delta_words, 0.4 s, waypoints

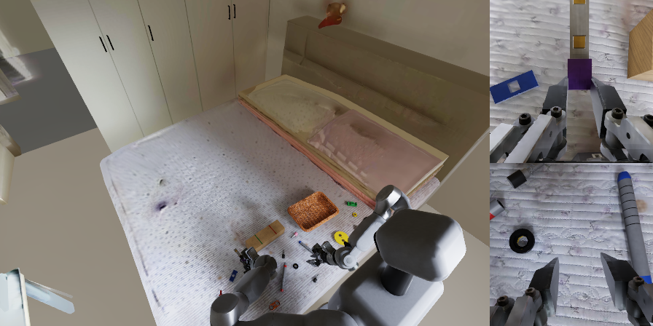R 370 1440 609, -36 87 34, 69 0 72, 41. L 0 1398 580, -32 84 43, 75 -5 66, 20. Camera 1495, 0 73 69, 100 0 0

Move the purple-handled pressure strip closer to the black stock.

R right 0 open 1 L right 153 down 35 away 14 tipnear 9 ccw 20 tipright 11 close 20
